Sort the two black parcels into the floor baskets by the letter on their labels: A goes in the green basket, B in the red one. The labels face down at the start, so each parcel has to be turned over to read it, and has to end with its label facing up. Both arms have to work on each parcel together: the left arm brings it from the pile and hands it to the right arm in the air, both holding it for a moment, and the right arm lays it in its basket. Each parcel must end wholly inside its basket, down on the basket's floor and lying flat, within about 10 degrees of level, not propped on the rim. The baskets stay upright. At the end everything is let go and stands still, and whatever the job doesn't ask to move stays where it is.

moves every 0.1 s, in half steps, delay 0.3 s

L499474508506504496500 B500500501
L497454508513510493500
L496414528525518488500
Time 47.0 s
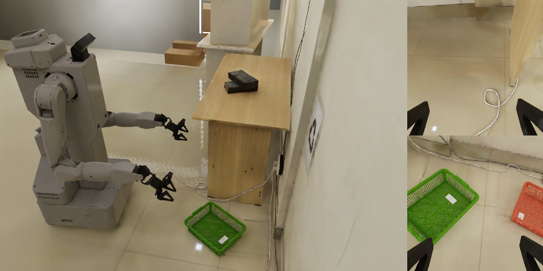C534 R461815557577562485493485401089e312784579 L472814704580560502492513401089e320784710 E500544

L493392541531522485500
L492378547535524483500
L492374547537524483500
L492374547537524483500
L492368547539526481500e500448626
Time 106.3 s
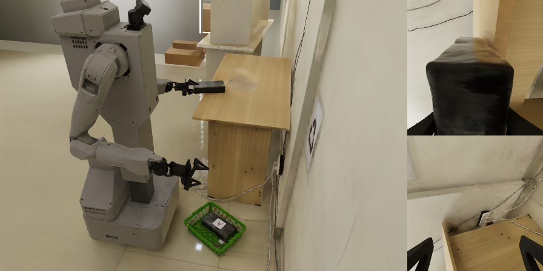C534 R504746521590541516460591493088e356728558 L493743755600505500495600500049e357715687 E525540

L500496500
L500496500
L500496500
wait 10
R503490505501500496500 L505480495500502500490
R506482510500498494500 L508464492500504500490
R506474518499496487500 L515438483501508498490
R506468522498494485500 L520414478501512496490
R507466529498494483500e486492492 L523396475502514494490
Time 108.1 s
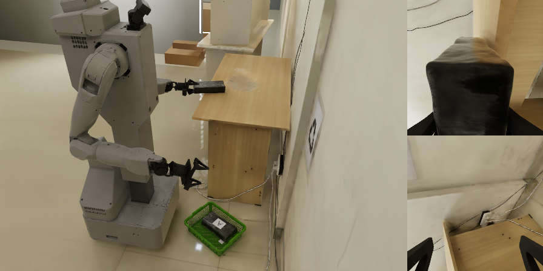C534 R504745521591539516461592493088e356728558 L494742754600507500493600500049e356715687 E525540

R509464529498494483500e488492491 L526392472502516494490
R508466525498494483500 L528400441505522495490e486476536
R506466522498494483500 L529408415509526496490
R508464525498494483500 L530418388512530495490
R507466527498494483500 L532430372510532492490
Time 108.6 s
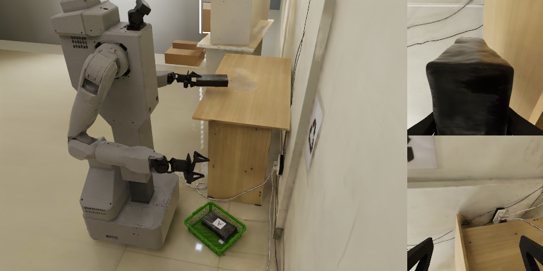C534 R507737528595525520477597490088e354727557 L499722747599506488494600502049e354712692 E525540

R509464527498496483500 L531436368508532494490
R508466525498496483500 L530434369506530493490
R508464525498494483500 L530432369488528497490
R510464523498494483500 L532436370473526501490e519496536
R510462523498494483500 L530442386455522505490e523500531
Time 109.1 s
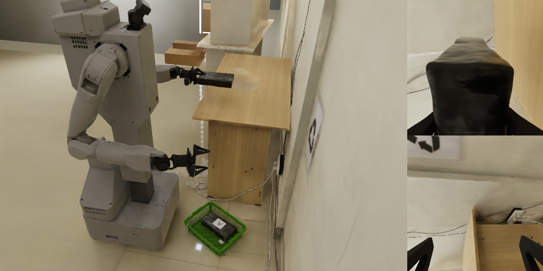C534 R509728534596510525493599488088e354727557 L506708716593507464497599511049e354710697 E525540

R510462525498496483500 L526450401448516509490
R512460524498496483500 L523458421444510510490
R514458524499494481500 L520464431441508511490
R514458524499494481500 L517470434443508512490
R513460522498496483500 L519468437443506512490e521524466
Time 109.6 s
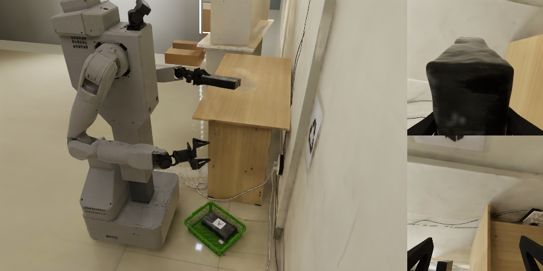C534 R510721541595496529508599487088e354727557 L512698689586496449488596474049e358711701 E525540

R512462524498496483500 L517464436443506512490e522528456
R514462524498496483500 L517462436441506511490
R515460523498496483500 L517466434441508513490
R515462523498496483500 L517468434443508514490
R516462525498496485500 L518466432444510514490
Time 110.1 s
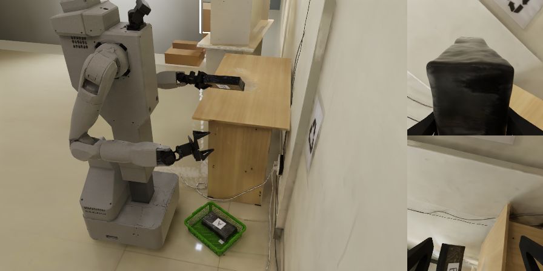C534 R512711548592481534525596487088e357728556 L516695672584482449472567431049e362716696 E525540

R516462525498496485500 L518466432444514516490
R517460523500496484500 L518466432444516516490
R517462523500496485500 L518466430446518517490
R519464524497496487500 L519468428448520517490
R518462525497496487500 L519470427448522517490
